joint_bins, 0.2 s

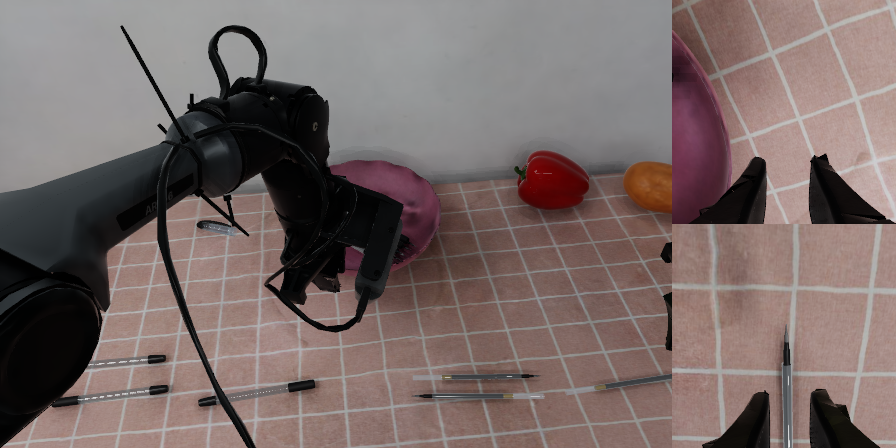R joints 2 104 -63 0 53 84, 320 -290 56, -2 0 -100, -99 -13 2, 17. L joints -27 125 -105 -4 64 82, 412 58 87, 11 -11 -99, -94 32 -14, 19. Camera 22 23 557, 70 4 -71, -1 -100 -7

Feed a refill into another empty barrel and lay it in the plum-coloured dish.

128 128 128 128 128 128 45 127 119 145 130 126 110 52
